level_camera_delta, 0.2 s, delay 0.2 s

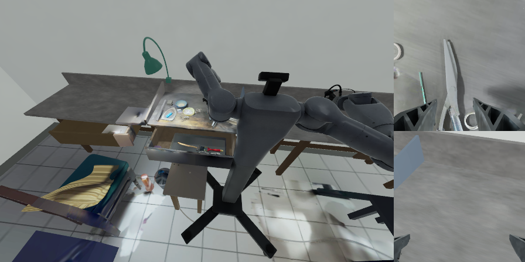R 753 549 790, -20 57 80, 97 2 23, 82. L 116 749 1026, -4 98 17, 98 0 22, 30. Camera 810, 0 72 70, 100 0 0

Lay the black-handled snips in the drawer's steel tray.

L493515503500500501501
